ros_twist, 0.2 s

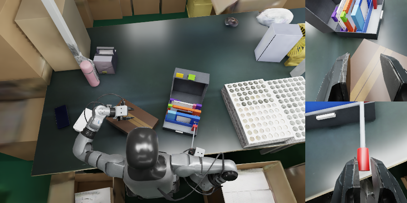R 97 -233 72, 76 -5 -65, -27 -93 -24, 15. L 278 78 238, 15 -82 -55, -95 2 -30, 36. Camera -131 -30 1120, 47 0 -88, -5 -100 -2

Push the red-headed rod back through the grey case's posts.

right_twist: {linear: {x: 0.024, y: -0.008, z: 0.006}, angular: {x: 0.03, y: 0.03, z: -0.01}}
right_gripper: {position: 0.000}
left_twist: {linear: {x: 0.000, y: 0.000, z: 0.000}, angular: {x: 0.00, y: 0.00, z: 0.00}}
left_gripper: {position: 0.036}
